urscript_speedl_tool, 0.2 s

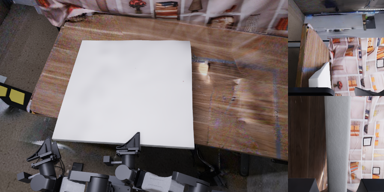R -23 1017 254, -1 6 100, -7 -100 6, 19. L -395 994 222, -38 6 92, 1 -100 7, 74. Camera 1139, 0 92 40, 100 0 0

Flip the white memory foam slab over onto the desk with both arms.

speedl(in_tool([0.002, 0.003, -0.001, 0.01, 0.00, 0.01]), a=5) # right
rq_move(255) # right
speedl(in_tool([0.000, 0.000, 0.000, 0.00, 0.00, 0.00]), a=5) # left
rq_move(1) # left
